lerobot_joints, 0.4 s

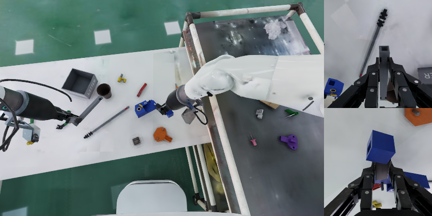R joints 95 -69 -104 74 -108 -44 -79, 379 -41 78, 10 29 -95, -75 65 12, 23. L joints -82 29 71 -80 91 63 109, 311 320 141, 5 -25 -97, 50 84 -19, 16. Camera 138 0 809, 32 -6 -95, -2 -100 5
{"right_j1.pos": 95.3, "right_j2.pos": -69.1, "right_j3.pos": -104.3, "right_j4.pos": 73.9, "right_j5.pos": -107.9, "right_j6.pos": -44.0, "right_j7.pos": -78.8, "right_grip.pos": 23, "left_j1.pos": -81.7, "left_j2.pos": 29.2, "left_j3.pos": 70.6, "left_j4.pos": -79.8, "left_j5.pos": 91.4, "left_j6.pos": 62.7, "left_j7.pos": 108.6, "left_grip.pos": 16}

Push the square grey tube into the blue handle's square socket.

{"right_j1.pos": 94.8, "right_j2.pos": -69.0, "right_j3.pos": -103.9, "right_j4.pos": 73.9, "right_j5.pos": -108.2, "right_j6.pos": -44.4, "right_j7.pos": -78.9, "right_grip.pos": 0, "left_j1.pos": -74.7, "left_j2.pos": 35.7, "left_j3.pos": 70.5, "left_j4.pos": -72.9, "left_j5.pos": 85.7, "left_j6.pos": 59.3, "left_j7.pos": 136.4, "left_grip.pos": 0}
